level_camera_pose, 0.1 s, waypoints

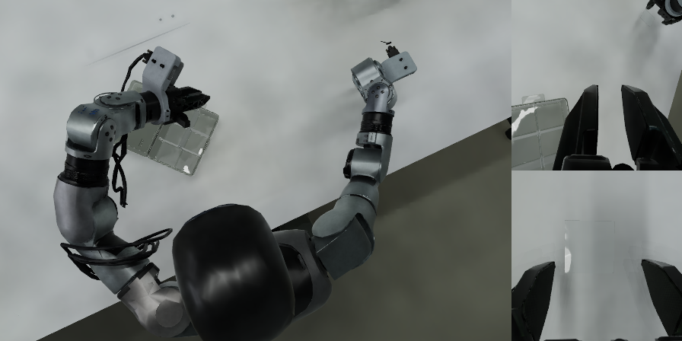R 296 805 298, 44 88 17, 41 -2 -91, 64. L -99 616 214, 65 65 39, 73 -39 -56, 17. Camera 846, 0 99 12, 100 0 0
R574701324544588517541498409064 L475654304565565539573461444017

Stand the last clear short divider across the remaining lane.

R575699326545587519538500408064 L475654303565565539573462444018
